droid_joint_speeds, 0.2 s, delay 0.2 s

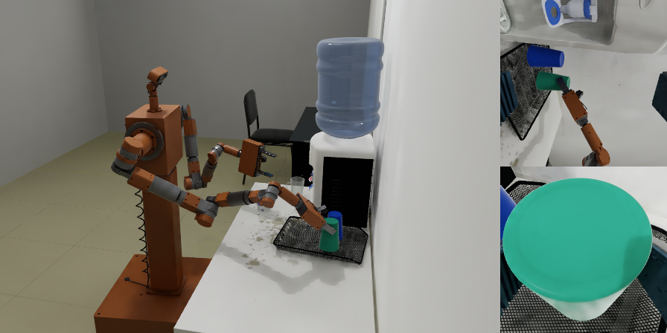R joints 150 -97 -52 -63 -3 75 -45, 779 -340 107, 74 20 -64, 26 -97 0, 63. L joints -99 -108 148 -118 37 62 -117, 533 -12 232, 88 -46 -13, 16 1 99, 87. Torso joints 0. Base. Camera 641 -1913 922, -10 93 -34, 99 11 0

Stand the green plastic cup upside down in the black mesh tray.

[-0.01, 0.00, 0.00, 0.01, 0.00, -0.01, 0.00, 0.33, 0.00, 0.00, 0.00, 0.00, 0.00, 0.00, 0.00, 0.00, 0.000, 0.000, 0.000, 0.00]
